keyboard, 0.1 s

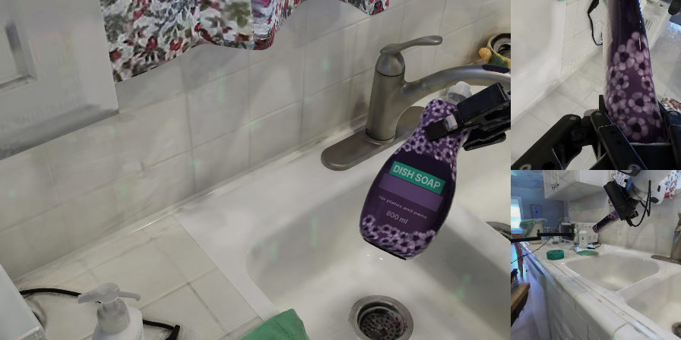R 232 568 684, -92 38 -11, -29 -85 -44, 42. Camera 820, 0 67 74, 100 0 0

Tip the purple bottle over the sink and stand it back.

> a1 i4 l2 x39
